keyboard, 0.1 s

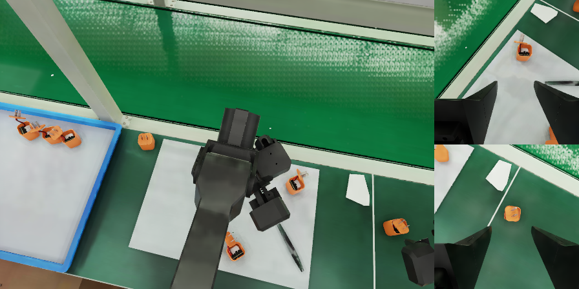R 400 586 52, -11 93 36, 96 0 28, 57. L 94 580 168, 46 86 21, 42 0 -91, 53. Camera 681, 0 92 39, 100 0 0

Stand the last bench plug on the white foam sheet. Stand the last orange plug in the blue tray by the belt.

R> d1 f1 L> d14 f3 s3 e1 x1
